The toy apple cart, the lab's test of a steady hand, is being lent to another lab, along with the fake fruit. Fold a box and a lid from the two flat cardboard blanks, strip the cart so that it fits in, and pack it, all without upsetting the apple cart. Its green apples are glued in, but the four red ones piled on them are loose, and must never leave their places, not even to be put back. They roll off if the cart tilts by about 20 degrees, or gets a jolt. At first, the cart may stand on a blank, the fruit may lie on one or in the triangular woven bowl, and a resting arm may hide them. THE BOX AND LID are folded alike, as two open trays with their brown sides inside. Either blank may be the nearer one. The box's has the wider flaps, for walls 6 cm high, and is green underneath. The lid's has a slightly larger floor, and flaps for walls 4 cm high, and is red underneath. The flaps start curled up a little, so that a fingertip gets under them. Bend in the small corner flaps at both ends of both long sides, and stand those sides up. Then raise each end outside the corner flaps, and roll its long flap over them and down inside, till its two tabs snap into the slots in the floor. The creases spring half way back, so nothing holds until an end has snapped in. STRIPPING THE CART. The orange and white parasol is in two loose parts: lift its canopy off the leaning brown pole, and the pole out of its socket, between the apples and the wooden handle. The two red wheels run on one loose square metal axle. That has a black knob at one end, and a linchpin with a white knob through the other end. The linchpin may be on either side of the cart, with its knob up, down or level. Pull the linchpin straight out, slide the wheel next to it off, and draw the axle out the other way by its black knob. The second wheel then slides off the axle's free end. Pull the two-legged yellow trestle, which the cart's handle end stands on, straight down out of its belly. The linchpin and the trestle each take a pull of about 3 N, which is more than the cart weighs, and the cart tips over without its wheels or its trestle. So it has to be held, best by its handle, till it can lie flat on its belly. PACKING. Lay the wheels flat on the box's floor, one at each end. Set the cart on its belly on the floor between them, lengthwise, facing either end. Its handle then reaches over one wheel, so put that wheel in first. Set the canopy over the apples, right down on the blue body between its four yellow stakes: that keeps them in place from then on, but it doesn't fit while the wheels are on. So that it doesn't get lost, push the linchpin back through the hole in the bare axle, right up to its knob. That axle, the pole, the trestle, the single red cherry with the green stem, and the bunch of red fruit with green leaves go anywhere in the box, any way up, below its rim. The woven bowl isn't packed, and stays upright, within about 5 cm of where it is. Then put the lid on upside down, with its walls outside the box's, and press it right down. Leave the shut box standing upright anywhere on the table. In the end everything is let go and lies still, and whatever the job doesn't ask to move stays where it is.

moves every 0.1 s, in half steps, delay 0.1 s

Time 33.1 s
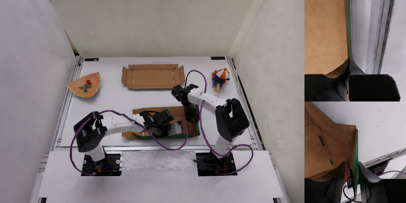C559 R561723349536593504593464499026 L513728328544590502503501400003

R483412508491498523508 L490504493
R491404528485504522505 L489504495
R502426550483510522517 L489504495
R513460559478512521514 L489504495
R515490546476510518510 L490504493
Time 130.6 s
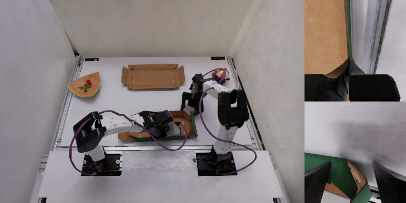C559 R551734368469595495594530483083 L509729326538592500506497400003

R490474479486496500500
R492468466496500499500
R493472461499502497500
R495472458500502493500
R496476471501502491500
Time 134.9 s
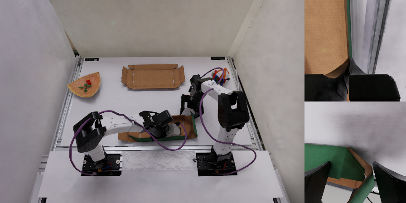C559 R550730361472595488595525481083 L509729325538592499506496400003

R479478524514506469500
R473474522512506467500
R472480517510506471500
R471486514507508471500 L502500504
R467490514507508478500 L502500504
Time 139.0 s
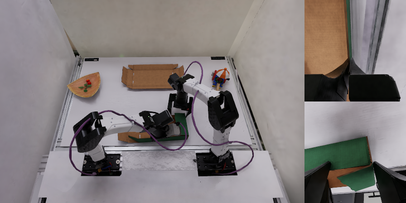C559 R537725360501600494598498482085 L509729325538592498506496400003

R470460509533496583500
R473448515531490601500 L502500504
R477450516523480608500
R481454514521470611500 L502500504
R483460515517460603500
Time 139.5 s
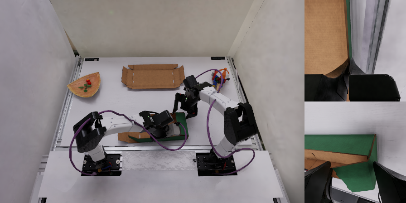C559 R538720358456590506588544483085 L509729325538592498506496400003

R483462515515452595500
R475470515516448569500
R473478511516448547500
R480490511517458514479 L506500499
R492504512518468491479 L508500496
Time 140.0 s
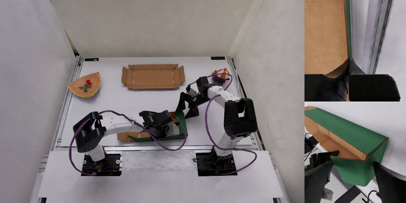C559 R538719358430571493571570500080 L508729326536593501507498400003

R495504514523480460471 L511498495498504496499
R495498514524490432484 L514498493497504493499
R498510513520494421485 L516498491496506492499
R501516513515500421493 L518498491494506491499
R505512513510506446495 L518498491494506491499
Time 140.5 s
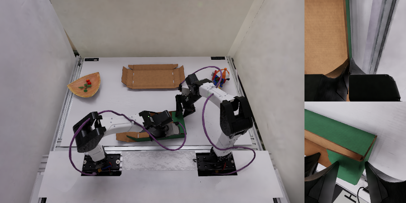C559 R538722358462592494591538517049 L506729327534594503509499400003

R507508514506510470500 L520498492495506489499
R506504516502510487500 L520498492495506489499
R506502516502508494500 L520498492495506489499
R506502509501504498500 L520498492495506489499
R507502504500502500500 L520498492497506491499
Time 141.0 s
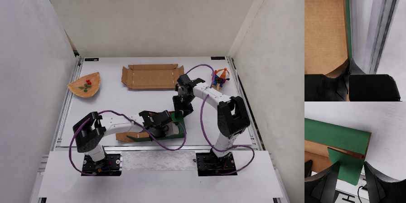C559 R538723357473596496595527515048 L506729327534594503509499400003

R507502504 L520498492497506491499
R508502503 L519498494497506491499
R507502504 L520498492497506491499
R507502504 L520498492497506491499
R507502504 L519498494497506491499
R507502504 L519498494497506491499
R507502504 L519498494497506491499
R507502504 L520498492497506491499
R507502504 L520498492497506491499
R505502503 L519498494497506491499
R503502502 L519498494497506491499
L519498494497506491499
L519498494497506491499
L519498494497506491499
L520498492497506491499
L520498492497506491499
L519498494497506491499
L519498494497506491499
L520498492497506491499
L520498492497506491499
R505500496505504513500 L520498492497506491499
R506498492508506527500 L519498494497506491499
R506498487511510537500 L519498494497506491499
R506490495519512540500 L519498494497506491499
R501486506523514540500 L518498491494504491499
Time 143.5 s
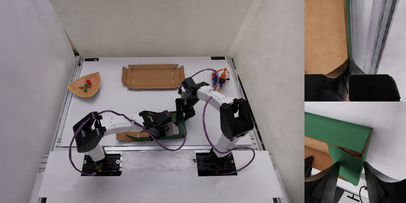C559 R540725352460592495591540508047 L506729327535594503508500400003

R497488508523514540500 L518498491494504491499
R494494515520510516500 L518498491494504491499
R494500523517504492500 L518498491494504491499
R494504527516502472494 L518498491494504491499
R497508529518502464494 L518498491494504491499
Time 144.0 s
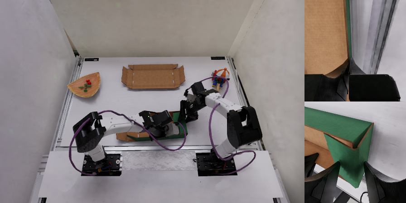C559 R540725351451587501587549505046 L506729327535594503508500400003

R500510529518502456492 L518498491494504491499
R501510530517504451500 L518498491494504491499
R503512531517506446494 L517498492494504491499
R503512531518506445500 L517498492496504492499
R509524530519506443489 L517498492496504492499
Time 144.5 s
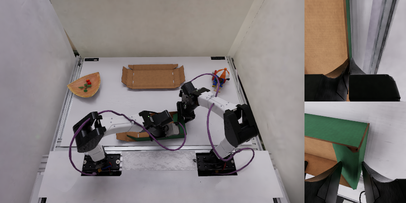C559 R540728350476597502597523509037 L506729327535594502508500400003

R510536531519506443491 L516498491496504492499
R510530531519506457493 L516498491496504492499
R509530533518506474493 L516498491496502492499
R509522533518506488494 L516498491496502492499
R511522534519504494495 L514498490495502494499
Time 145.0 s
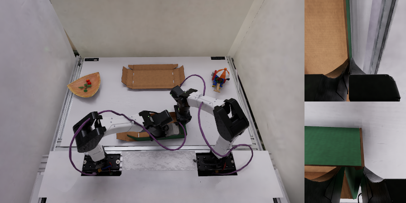C559 R542734350499600502600501510024 L507729327535593502507500400003

R507526532518502495500 L514498490495502494499
R504522529518502495500 L513498492496502495499
R503514531515502496500 L513498492496502495499
R505504532517502497476 L513498492496502495499
R506498533518502498476 L513498492496502495499
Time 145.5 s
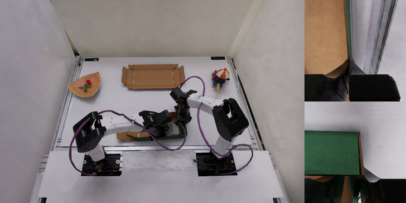C559 R544736350501600504600499510016 L507729327536593502507500400003

R501494534521500502485 L513498492496502495499
R495490535521498505492 L511498491496502495499
R495490533521496505493 L511498491496502495499
R493490532521496505493 L511498491496502495499
R493490532521496505492 L511498491496502495499
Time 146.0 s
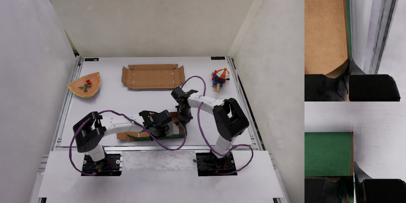C559 R545736350501600504600498508008 L507729327536593502507500400003

R493490532521496505492 L511498491496502495499
R490494529517496504492 L511498491496502495499
R488496525514498505492 L511498491496502495499
R488496525514498505492 L511498491496502495499
R488496525514498505492 L511498491496502495499
R488496525514498505492 L511498491496502495499
R488496525514498505492 L511498491496502495499
R488496525514498505492 L511498491496502495499
R488496525514498505492 L511498491496502495499
R489496524514498505492 L511498491496502495499
R490496525514498505492 L511498491496502495499
R490496525514498505492 L511498491496502495499
R490496525514498505492 L511498491496502495499
R490496525512498503492 L511498491496502495499
R490496525512498503492 L511498491496502495499
R492496526512498503492 L511498491496502495499
R496502507503500502492 L503492495495502494519
R501508488493500500492 L497484498495504494519
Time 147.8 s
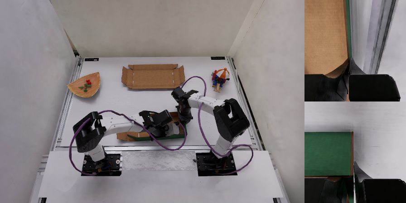C559 R544736350501600504600499508008 L508729327537593502506499400004

R501508488493500500492 L496484499495502494516
R510508485492502494492 L479488495493498503500
R515508486491502492492 L474466492495496504500
R516508484492502490492 L471442490497494505500
R517504490495502489492 L462422489496492507500
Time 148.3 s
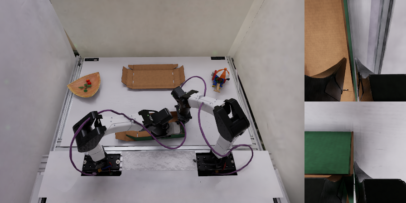C559 R542736351497600505600503509008 L510728328542591499501499400020

R516500494498502492492 L456404490497492505500
R516500494498502492492 L446402487494470508500
R516500494498502492492 L430414482491446513500
R516500494498502492492 L408444469485424519500
R516500494498502492492 L390468459480408523500
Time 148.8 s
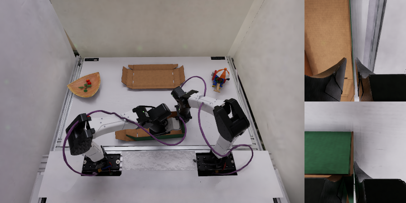C559 R542736351497600505600503509008 L508716328544590504514497401020

R514500493498502492492 L386480454479398520495
R514500493498502492492 L382492453480394518495
R514500493498502492492 L387494460481390514492
R514500493498502492492 L390494466484388509495
R514500493498502492492 L388492480487384505494
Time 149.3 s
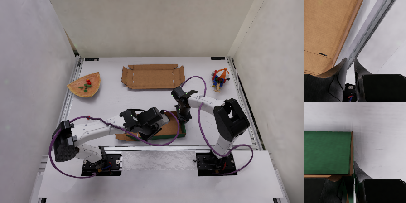C559 R542736351497600505600503509008 L495713322538591515561488422012

R514500493498502492492 L387494488489382502500
R514500493498502492492 L387496496491380499500
R514500493498502492492 L386498497492380497500
R514500493498502492492 L384500503493378496493
R514500493497502493492 L383502508495380494493
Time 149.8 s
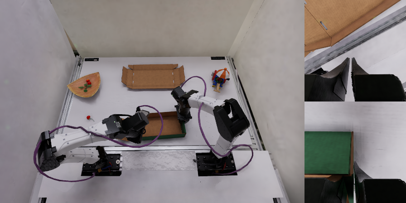C559 R542736351497600505600503509008 L482711320533590530592477470003

R513500495497502493492 L413536511497408498500
R512500493497500493492 L440572510498436503500
R512500493497500493492 L458602508498462511500
R512500493497500493492 L470604511502476508500
R512500493497500493492 L487554540504484501500
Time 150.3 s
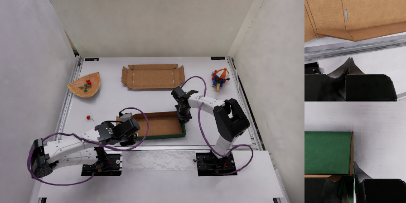C559 R543736351498600505600502507008 L474725320523591535597475501000

R512500493496498495492 L498508567508486496500
R512500493496498495492 L501480588509488494500
R511500495 L495478586507496497500
R509500494 L491480581506500502500
R507500493498496496492 L491478584506500502500
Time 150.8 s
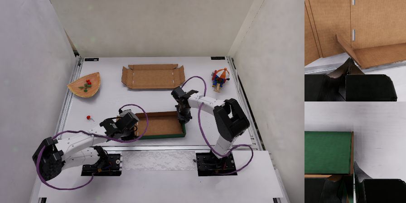C559 R543736351499600505600501506008 L473729333523590537596473508000

R507500493498496496492 L492428548506500502500
R509500494498496496492 L490380515
R509500494498496496492 L487384540
R509500494498496496492 L477420574
R509500494498496496492 L458478597492494512500
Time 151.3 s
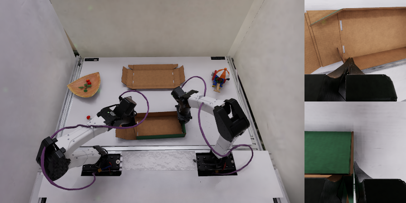C559 R543736351499600505600501506008 L477712348529584545594466503000

R509500494498496496492 L455506602487496515500
R509500494498496496492 L469514600490502510500
R509500494 L481504603
R507500493 L486546563499502504500
R506500495 L484592516494500505500
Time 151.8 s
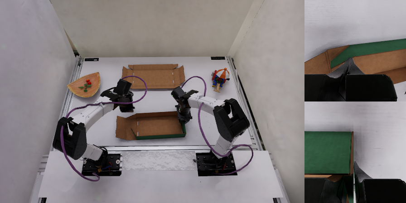C559 R543736351499600506600500507008 L471719370523589540596473506000

R504500493 L485574458496496507500
R502500494 L485540427494492508500
R502500494 L492498422501490506500
R501500496 L498472424505490503500
R499500494 L493478418503486502500
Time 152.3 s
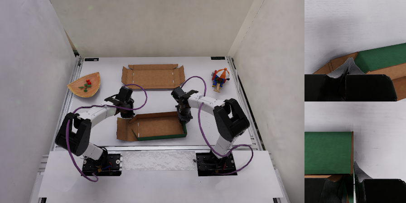C559 R544736351501600506600499509008 L471729361523589539597474502000

R497500493 L486492411495484504500
R496500495 L482450437494484505500
R496500495 L482402466494486505500
R496500495 L447388478480494487500
R496500495 L411396474468504469500
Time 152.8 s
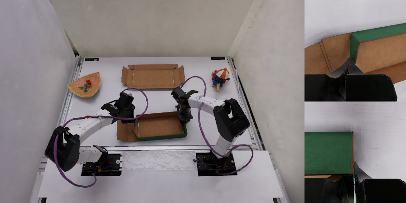C559 R544736351501600506600499509008 L473718355527587542595470500000

R496500495 L372444449447514457500
R496500495 L373478421433528452500
R496500495 L419486409437538450500
R496500495 L454480411446540451500
R498500496 L492468419465532462500
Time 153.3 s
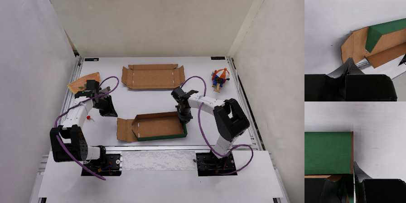C559 R544736351501600506600499509008 L447715355549585518586449509000

R497500498 L512460433476522474500
L518460445482512483500
L516464455483504489500
L512470457483500493500
L509476458482496498500
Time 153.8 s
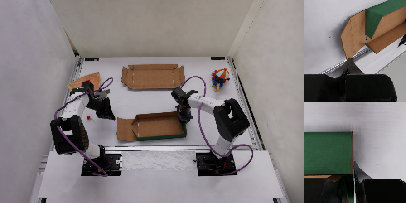C559 R544736351501600506600499509008 L447714352558581510582442500000

L509476458481494496500
L508476460481494496500
L509476458481494496500
L509476458481494496500
L508476460481494496500
L508476460481494496500
L509476458481494496500
L509476458481494496500
L508476460481494496500
L508476460481494496500
L508476460481494496500
L508476460481494496500
L508476460481494496500
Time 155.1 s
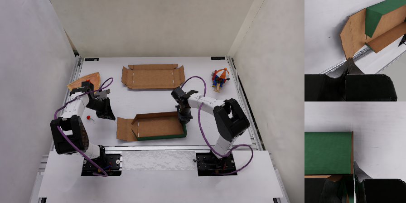C559 R544736351501600505600499508008 L447714351558581510582442500000

L510476461482494498500
L509478465484496499500
L506482473487496498500
L506488477487498498500
L505490479487498498500
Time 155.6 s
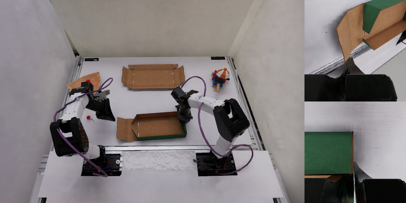C559 R544736351501600505600499508008 L448712349558581509581442502000

L505490479487498498500
L504490481488498499500
L505490482488498499500
L505490482488498499500
L505490482488498499500
L505490482488498499500
L505490482488498499500
L504490483489498498500
L505490482489498498500
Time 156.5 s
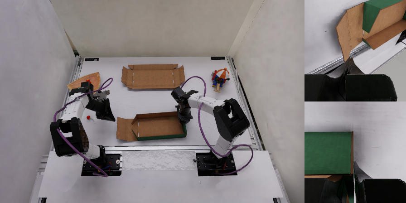C559 R544736351501600505600499508008 L448712349558581508581442503000

L505490482489498498500
L504490483489498498500
L505490482489498498500
L505490482489498498500
L505490482489498498500
L505490482488498499500
L504490483489498498500
L504490483491498499500
L505492486491500499500
L503492488493500500500
L503492488493500500500
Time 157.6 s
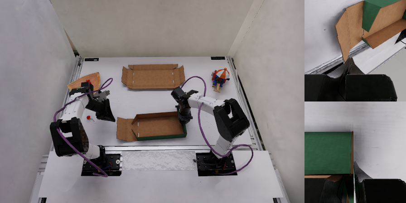C559 R544736351501600505600499508008 L448712348558581507581442504000

L503494488493500500500
L503494488493500500500
L503494488493500500500
L503494488493500500500
L503494488493500500500
L502494489493500500500
L501496491
L501498496
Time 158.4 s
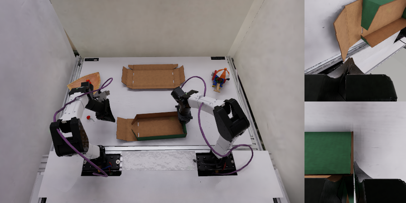C559 R544736351501600505600499508008 L448711347558581506581441505000

hold
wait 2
L485526494501500491500
L467550488502500482500
L458570484502500475500
L459588479501502470500
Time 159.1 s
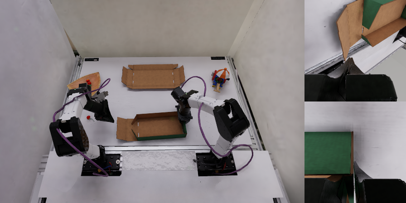C559 R544736351501600505600499508008 L444714346562578507578438509000

L466590482507506468500
L476578486513508470500
L492582490514508476500
L506588495515508478500
L515582496511506483500
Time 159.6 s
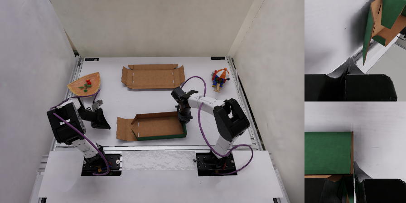C559 R544736351501600505600499508008 L439729343573568506567426509000

L511558498511504488500
L506530502512502493500
L523510506511500495514
L541502504508500496505
L558500501503500495505
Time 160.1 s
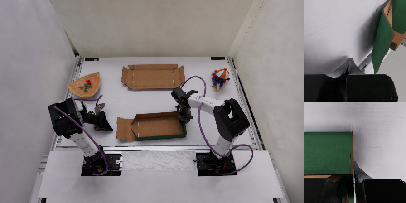C559 R544736351501600505600499508008 L441736344575565507565424505009

L565498501
L561498503502496494500
L559500502500494493500
L558498503500494493500
L558496503500494493500
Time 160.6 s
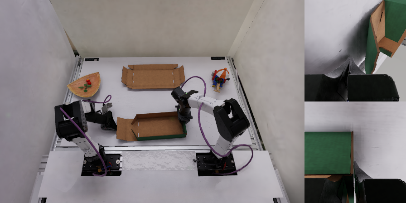C559 R544736351501600505600499508008 L452736344575565506565424503002

L547488505500494486506
L535480505500494476506
L530466506500494476508
L533456505502496479506
L532454503502496487517
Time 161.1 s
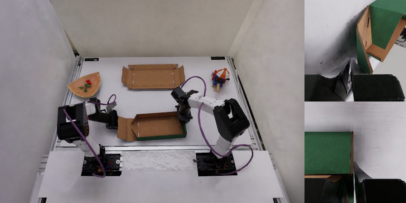C559 R544736351501600505600499508008 L458733345579561507561421503008

L531452504502498489513
L530454501501500491522
L529460500498498492513
L529462503501498491525
L530462506504498491516
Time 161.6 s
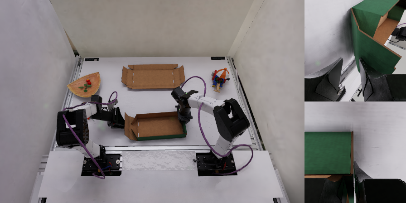C559 R544736350501600505600499508008 L462726346580559509559420503039

L532464507503500492527
L532466507503500492517
L535480502501498496514
L539494495498498499500
L546500497
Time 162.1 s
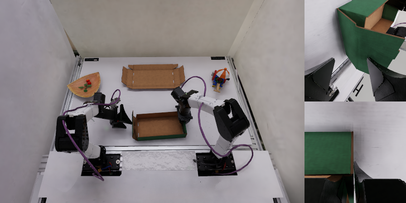C559 R544736350501600505600499508008 L467722346580559508559419503067

L546506497497496498500
L542510502
L542510506500494500500
L542512509503494499500
L544514510504494501500
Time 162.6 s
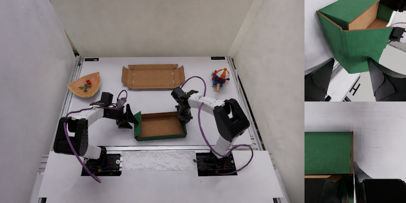C559 R544736350501600505600499508008 L477721345582557505557418505068

L530510516505492513492
L519502522506492526492
L507506522505492539487
L504504522503494546493
L499512519503494546492
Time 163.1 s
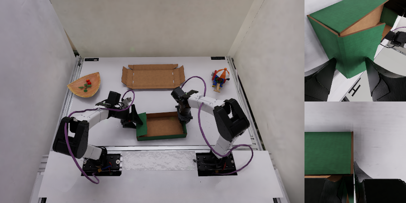C559 R544736350501600505600499508008 L481722345573569505568427506055

L497516515501494542500
L495520514500494539495
L495520514500494536500
L495522514500494536494
L493524514501494537495
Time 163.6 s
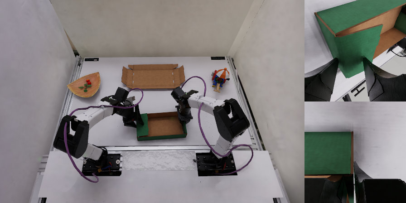C559 R544736350501600505600498508008 L482723345556583504583444507049

L493526514500494539493
L494526513501494542495
L494528513501494544494
L494530513502494547500
L493530514502494550495
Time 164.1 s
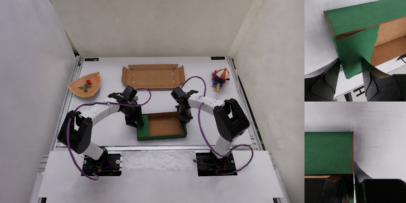C559 R545736350501600505600498508008 L482725345538593502592462508041

L493532514500494553500
L487546513501494556489
L484560513502494557490
L484554513504494541492
L484552513506496526493
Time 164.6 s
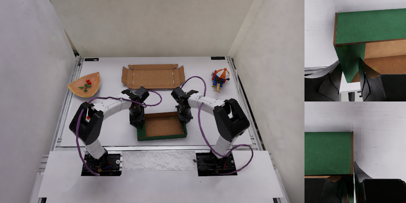C559 R545736350502600505600498508008 L481731345505600498600495507029

L481544514507496514494
L484542513507498507500
L485546512505498506500
L488542511505498506500
L489534509505498506500
